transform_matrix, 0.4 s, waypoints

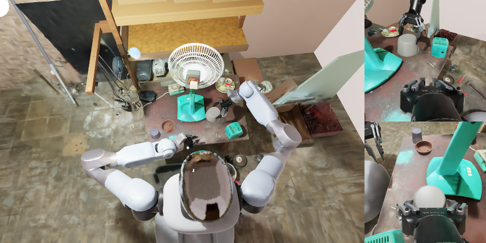R 562 -183 102, -5 56 -83, 100 9 0, 91. L 375 -54 112, 39 -65 -65, -86 -51 0, 20. Camera -34 52 1243, 43 -1 -90, -5 -100 -2
right matrix: -0.078 0.996 -0.052 0.562 0.822 0.094 0.562 -0.183 0.564 0.001 -0.826 0.102; gripper: 0.091
left matrix: 0.332 -0.860 0.387 0.375 -0.564 -0.510 -0.649 -0.054 0.756 -0.002 -0.655 0.112; gripper: 0.020

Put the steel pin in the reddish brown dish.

right matrix: -0.080 0.995 -0.051 0.562 0.819 0.095 0.566 -0.181 0.568 0.003 -0.823 0.104; gripper: 0.050
left matrix: 0.664 -0.600 0.447 0.415 -0.438 -0.796 -0.418 -0.159 0.607 0.082 -0.791 0.082
